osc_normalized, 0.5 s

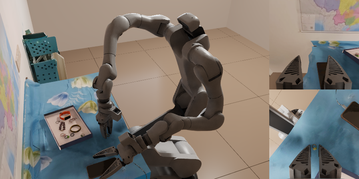R 317 60 16, 0 0 -100, 77 63 0, 36. L 423 336 95, 93 0 -38, 0 -100 0, 119. Base. Camera 525 1131 1060, -27 -78 -56, -95 33 0

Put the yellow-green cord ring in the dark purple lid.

[-0.005, -0.007, -0.005, 0.001, -0.003, 0.008, 0.55, 0.000, 0.000, 0.000, 0.000, 0.000, 0.000, -0.98, 0.000, 0.000, 0.000]
